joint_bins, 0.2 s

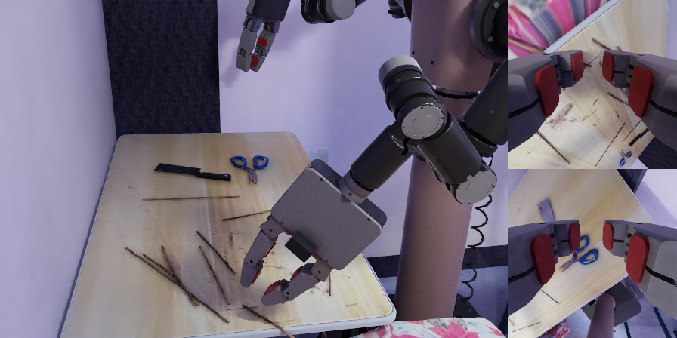R joints -23 117 -86 104 -43 -147 -157, 430 -420 259, 32 -2 -95, -67 -72 -21, 37. L joints -116 -100 81 -114 -9 112 -57, 514 377 73, 47 -30 -83, 69 -46 56, 32. Camera 632 1169 659, -13 -90 -41, -99 14 0

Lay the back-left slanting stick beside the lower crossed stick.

128 128 128 128 128 128 128 85 128 128 128 128 128 128 128 89
